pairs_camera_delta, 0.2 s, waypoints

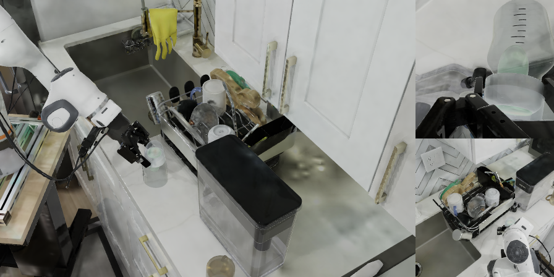R -168 55 1413, 66 67 34, 16 -57 81, 64. Camera 1106, 1 -73 -68

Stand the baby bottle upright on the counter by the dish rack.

position x=+7 y=+4 z=-4 rotation rx=+0.0 ry=+1.1 rz=-0.6 grip=-40
